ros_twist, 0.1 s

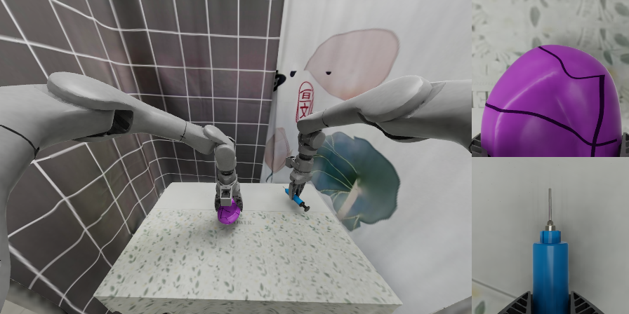R 579 -284 78, 0 0 -100, 38 -93 0, 28. L 496 61 77, 10 0 -100, 1 100 0, 108. Base. Camera 44 23 614, 88 1 -48, 1 -100 -1

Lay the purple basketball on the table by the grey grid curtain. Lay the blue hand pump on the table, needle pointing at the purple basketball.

right_twist: {linear: {x: -0.001, y: 0.036, z: 0.000}, angular: {x: -0.01, y: 0.00, z: 0.18}}
right_gripper: {position: 0.022}
left_twist: {linear: {x: 0.030, y: 0.015, z: -0.003}, angular: {x: 0.00, y: 0.02, z: 0.04}}
left_gripper: {position: 0.103}
cmd_vel: {linear: {x: 0.000, y: 0.000}, angular: {z: 0.00}}
